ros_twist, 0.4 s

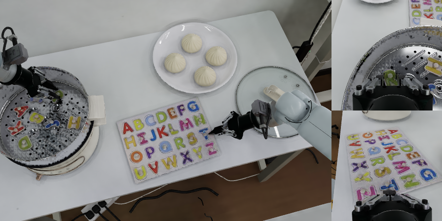R 462 -220 14, 18 69 -70, 97 -24 1, 0. L 670 234 160, 4 -39 -92, -100 -9 0, 25. Camera 118 33 1071, 40 -11 -91, -26 -96 0

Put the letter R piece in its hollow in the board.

right_twist: {linear: {x: 0.000, y: 0.000, z: 0.000}, angular: {x: 0.00, y: 0.00, z: 0.00}}
right_gripper: {position: 0.000}
left_twist: {linear: {x: 0.003, y: -0.001, z: -0.002}, angular: {x: 0.00, y: -0.02, z: 0.01}}
left_gripper: {position: 0.000}
